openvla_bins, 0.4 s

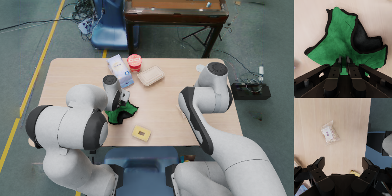R 243 37 877, 0 43 90, 3 90 -43, 85. L -192 46 1130, -2 42 91, -29 87 -41, 10. Camera 1105, 2 -42 -91

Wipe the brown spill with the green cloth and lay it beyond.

128 128 128 128 128 128 255 161 141 129 128 124 118 0
